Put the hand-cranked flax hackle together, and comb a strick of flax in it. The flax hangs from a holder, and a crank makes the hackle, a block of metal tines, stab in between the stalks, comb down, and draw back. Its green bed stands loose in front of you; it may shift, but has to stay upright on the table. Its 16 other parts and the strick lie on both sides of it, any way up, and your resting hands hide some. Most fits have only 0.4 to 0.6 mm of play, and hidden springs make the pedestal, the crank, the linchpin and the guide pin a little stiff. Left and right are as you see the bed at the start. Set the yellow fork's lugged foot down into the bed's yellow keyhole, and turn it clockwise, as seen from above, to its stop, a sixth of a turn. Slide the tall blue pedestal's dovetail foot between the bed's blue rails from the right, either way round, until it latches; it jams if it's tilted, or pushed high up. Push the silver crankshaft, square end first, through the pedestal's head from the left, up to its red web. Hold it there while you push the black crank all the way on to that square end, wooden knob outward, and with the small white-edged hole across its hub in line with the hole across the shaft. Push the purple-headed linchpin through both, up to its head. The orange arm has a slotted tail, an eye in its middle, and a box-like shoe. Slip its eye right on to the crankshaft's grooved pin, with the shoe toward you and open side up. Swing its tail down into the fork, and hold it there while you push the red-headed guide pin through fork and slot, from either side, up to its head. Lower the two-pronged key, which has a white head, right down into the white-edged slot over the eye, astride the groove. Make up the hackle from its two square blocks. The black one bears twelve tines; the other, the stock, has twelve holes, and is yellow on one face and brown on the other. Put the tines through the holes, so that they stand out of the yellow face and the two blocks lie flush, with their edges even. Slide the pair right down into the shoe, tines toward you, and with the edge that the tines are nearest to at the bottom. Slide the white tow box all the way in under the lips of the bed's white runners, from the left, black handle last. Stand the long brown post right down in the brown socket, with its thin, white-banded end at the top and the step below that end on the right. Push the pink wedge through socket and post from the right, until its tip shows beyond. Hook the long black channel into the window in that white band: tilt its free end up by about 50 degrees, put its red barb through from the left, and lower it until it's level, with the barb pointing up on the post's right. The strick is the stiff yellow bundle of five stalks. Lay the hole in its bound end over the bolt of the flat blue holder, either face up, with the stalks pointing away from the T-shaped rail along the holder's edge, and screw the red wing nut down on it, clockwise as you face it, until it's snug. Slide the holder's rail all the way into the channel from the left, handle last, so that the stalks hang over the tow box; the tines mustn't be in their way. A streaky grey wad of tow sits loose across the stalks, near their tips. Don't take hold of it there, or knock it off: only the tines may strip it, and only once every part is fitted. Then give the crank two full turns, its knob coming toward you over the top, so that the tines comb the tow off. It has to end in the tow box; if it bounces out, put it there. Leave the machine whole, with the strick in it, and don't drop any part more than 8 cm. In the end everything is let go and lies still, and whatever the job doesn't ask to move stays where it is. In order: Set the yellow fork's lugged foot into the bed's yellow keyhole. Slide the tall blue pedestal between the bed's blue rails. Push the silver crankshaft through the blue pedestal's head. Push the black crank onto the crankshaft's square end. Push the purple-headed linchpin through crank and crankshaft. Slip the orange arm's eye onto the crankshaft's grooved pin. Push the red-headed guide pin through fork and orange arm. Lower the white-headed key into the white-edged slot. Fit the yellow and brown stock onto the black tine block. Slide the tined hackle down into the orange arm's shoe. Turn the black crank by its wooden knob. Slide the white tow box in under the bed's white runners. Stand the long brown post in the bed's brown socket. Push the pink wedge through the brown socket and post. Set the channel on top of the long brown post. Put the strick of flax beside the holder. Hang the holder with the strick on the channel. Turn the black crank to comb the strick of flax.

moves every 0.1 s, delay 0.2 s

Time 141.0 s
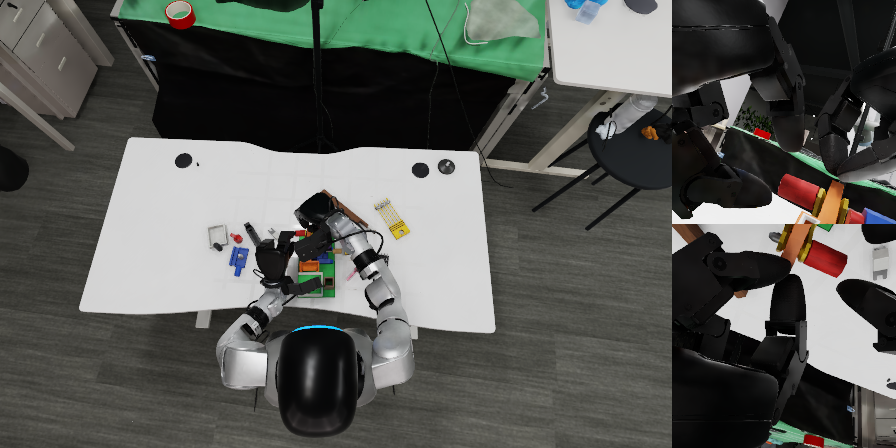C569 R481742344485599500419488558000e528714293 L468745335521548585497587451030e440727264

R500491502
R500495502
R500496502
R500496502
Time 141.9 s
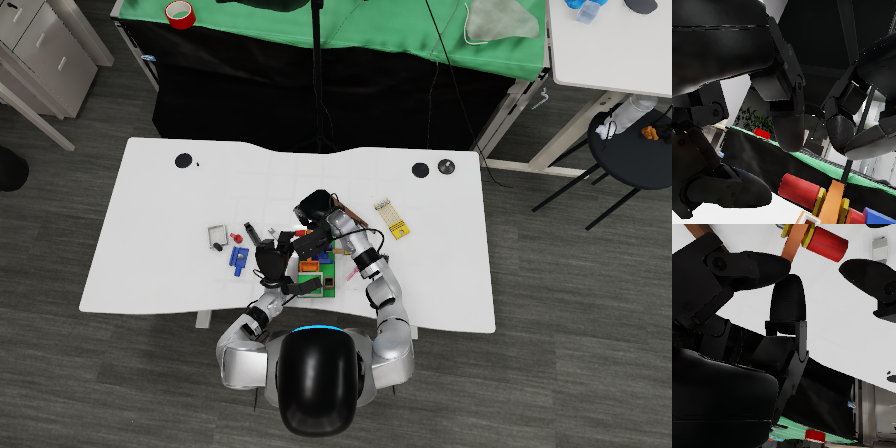C569 R481739344484599500420487558000e528714293 L468745335521548585497587451030e439727264

hold
L487500502495504508500
L473500505491507517500
L466497506488510522496
L470497507487512522500
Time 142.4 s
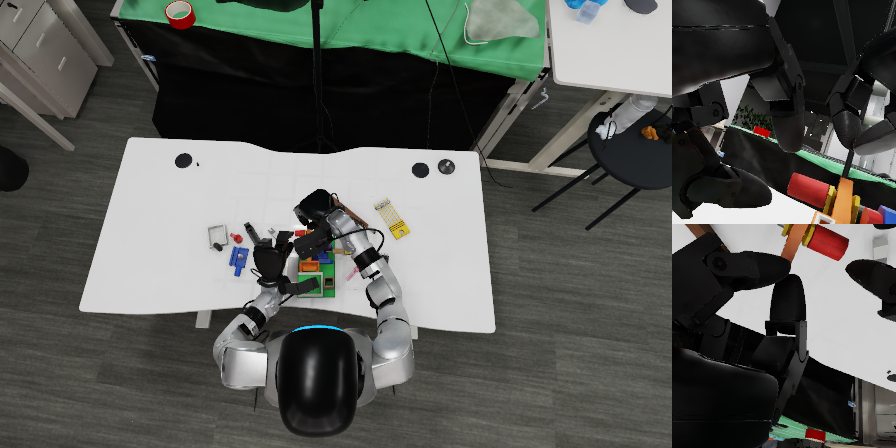C569 R481739344484599500420487558000e528714293 L462746335518555581486583446030e435724265

L475502507487512522500
L480507507487512522500
L490518508487511522500
L495526508487510524500
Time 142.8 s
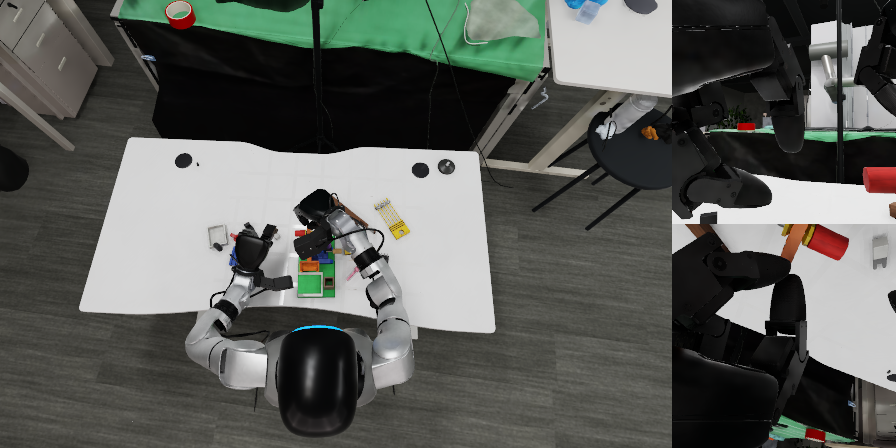C569 R481739344484599501420487558000e528714293 L453747337512572569456565439030e426716268

L502532509486509524500
L504535508486509524500
L504532508488508521500
L501528507490506519500
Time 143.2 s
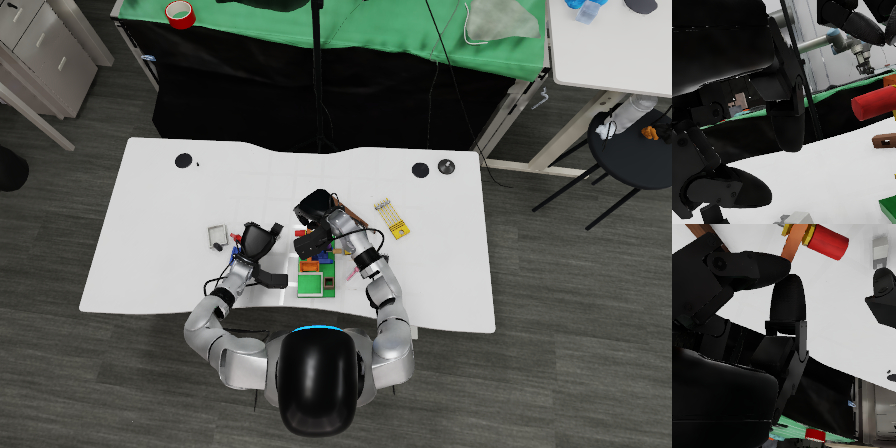C569 R481739344484599501420487558000e528714293 L455757340499584555432539439030e427714274

L498516504494503512500
L495506503498500506500
L495500503
L496497505
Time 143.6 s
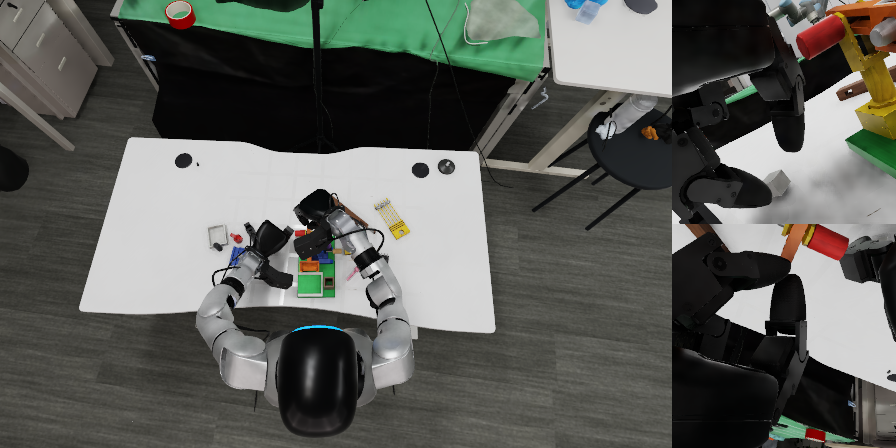C569 R481739344484599501420487558000e528714293 L456764341489588547422522441030e431714280

L497497505
L497497504
L498497504
L499497503
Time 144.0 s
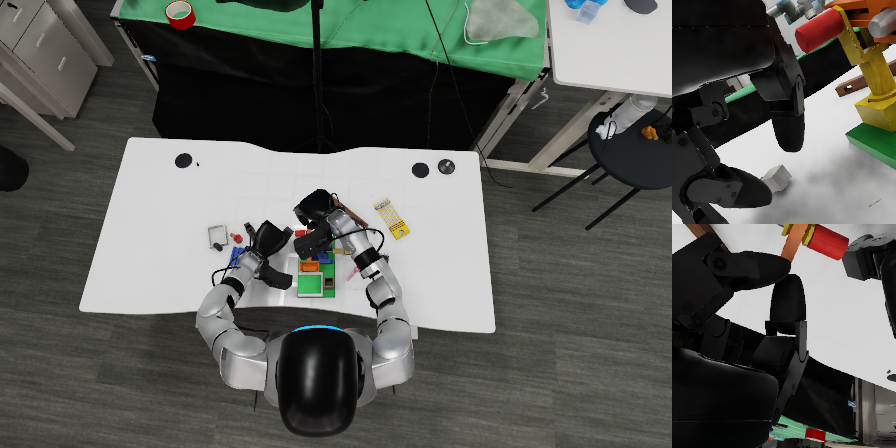C569 R481739344484599501420487558000e528714293 L455765341488587547422521441030e431714280

L499498502
L499498502
hold
hold
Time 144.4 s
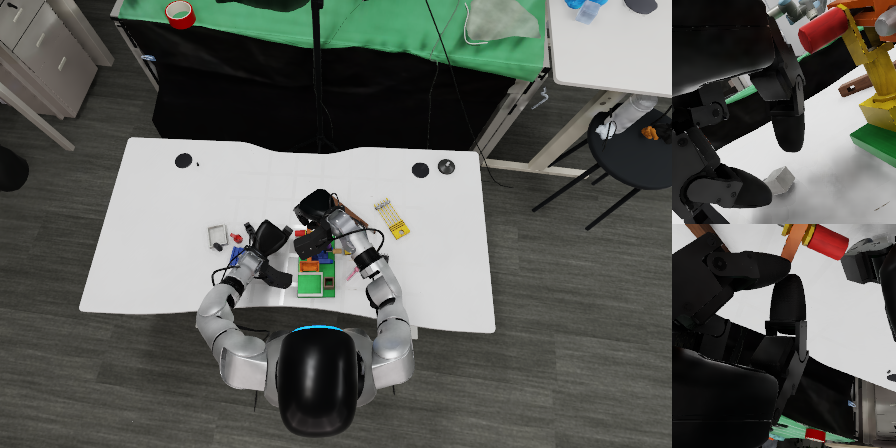C569 R481739344484599501420487558000e528714293 L455764341487587548423521440030e431714280

hold
hold
L499507503
L498514507500499499500
L497517508
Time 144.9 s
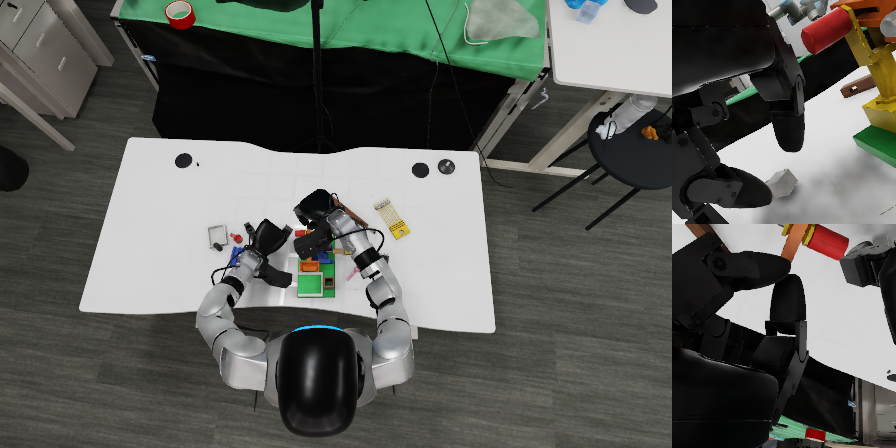C569 R481739344484599501420487558000e528714293 L455764342487587548423522440030e433714281

L494517505
L494511502498499501472
L494507499498500502472
L499504497499501501483
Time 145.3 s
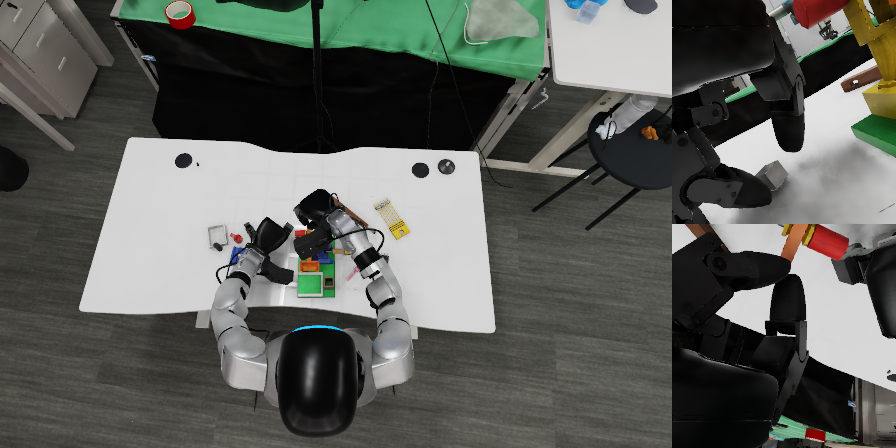C569 R481739344484599501420487558000e528714293 L454768346488587549424523439020e439715284

L501504497499501501489
L502504497499501501489
L502504497499501501489
L501494494
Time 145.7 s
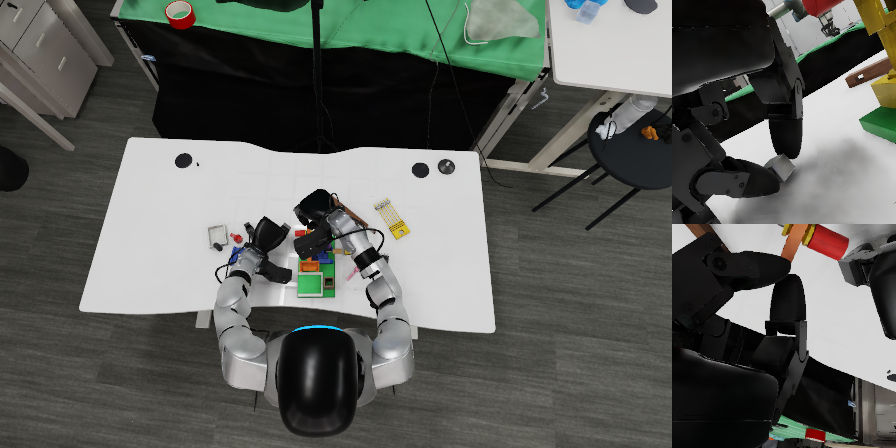C569 R481739344484599501420487558000e528714293 L454768346487586549424523439015e439715284

L501485491
L505477491
L509471496502501497490
L506479500502500498490
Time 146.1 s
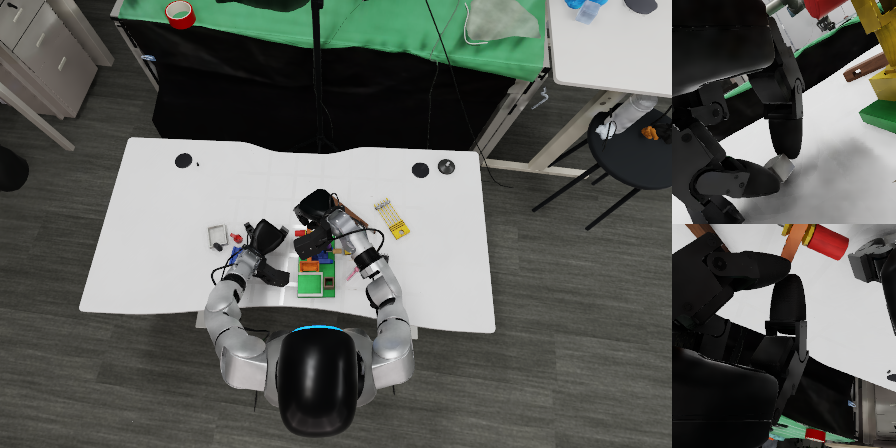C569 R481739344484599501420487558000e528714293 L453766342486588546423519439015e434714282

L505488502
L502494503
L500495503
L500495504
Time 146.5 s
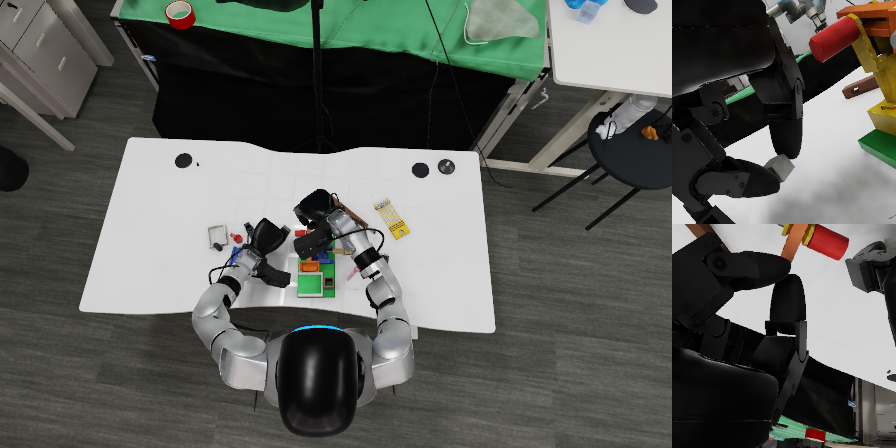C569 R481739344484599501420487558000e528714293 L454762341486588546422520440015e430712280

L499496503
L499497502
L499497502
hold
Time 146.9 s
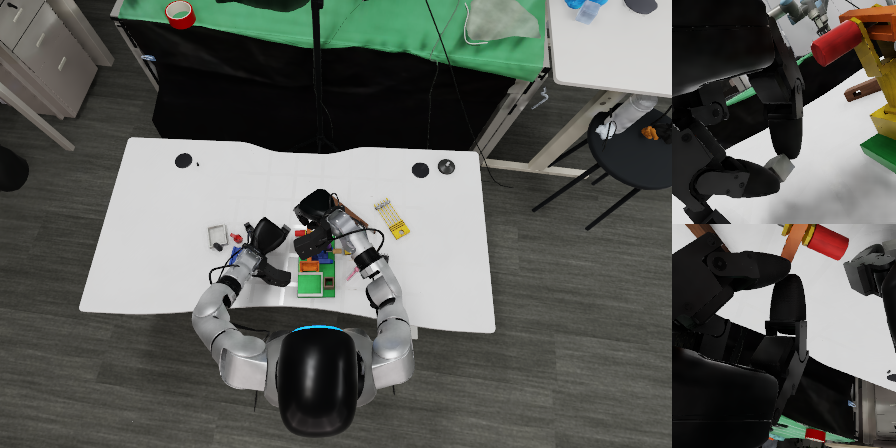C569 R481739344484599501420487558000e528714293 L454761342487587547423521440015e430712280

hold
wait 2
R515498493501500499500 L506487494498497489490
R530495487501500498500 L512474489496494478490
R541489481502498497500 L519464485495492470490
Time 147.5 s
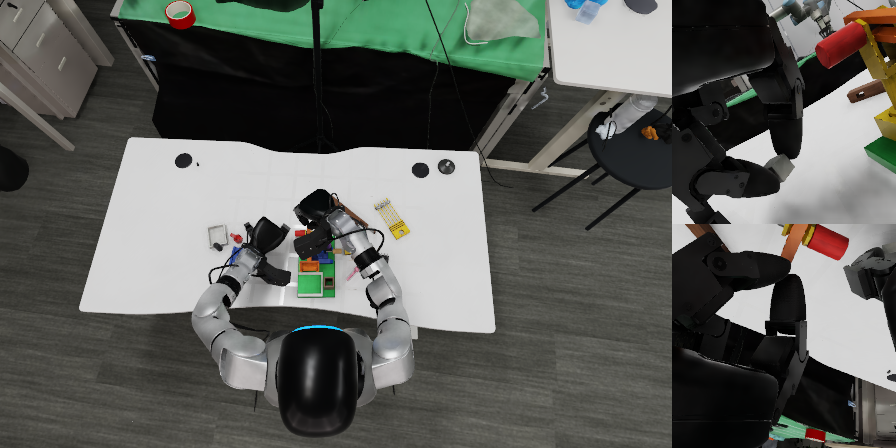C569 R483739344485599500420488558000e531715292 L454760342489588547425523439015e428712278

R543484478503497498500 L523460486495492468490
R542488472503496498500 L522458486495491468490
R539492469503496498500 L521458487495491468490
R524501467503496497500 L520464486495491467490
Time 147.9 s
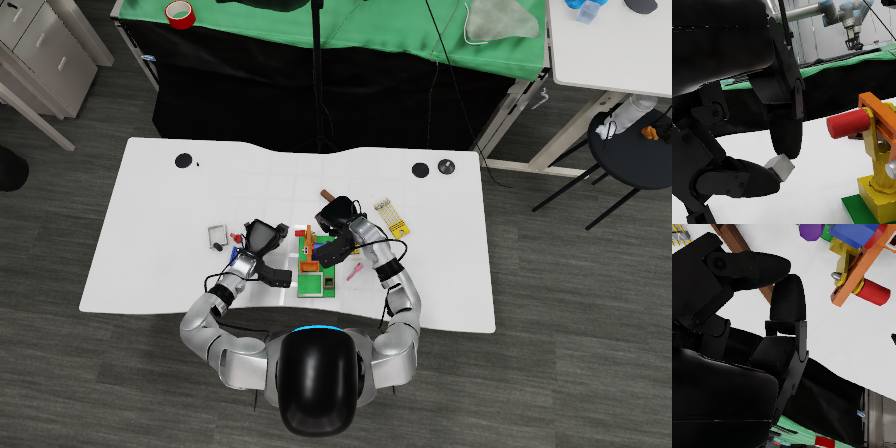C569 R500737336490600501419491558000e542719284 L460748336516590540444542429015e423712271

R511509467504497497500 L519470486496491468490
R502513472504497497500 L519479486496491468490
R502513478504499496500 L520485487496491468490
R501507488502499497500 L518491487495490469490
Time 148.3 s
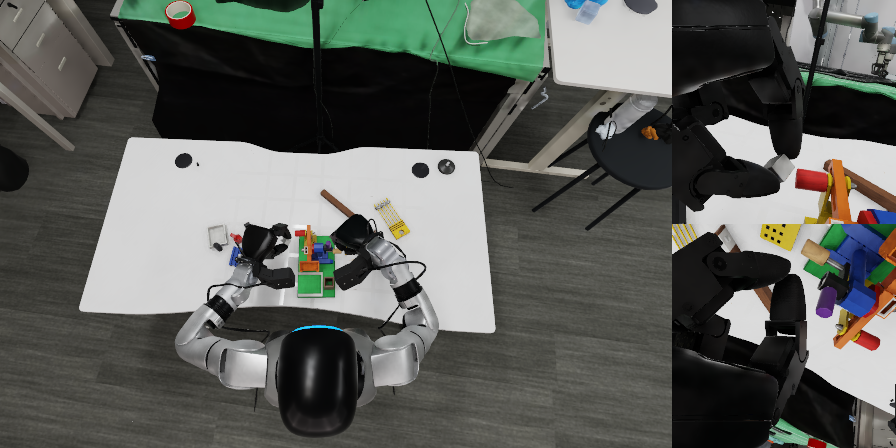C569 R506740324494600503416493554000e550722275 L466739331544581538473553420015e423714265

R501504495 L517495486495490469490
R501502499 L518496485496491469490
R501502499 L519497484496491469490
R501502500 L515502490498494476490
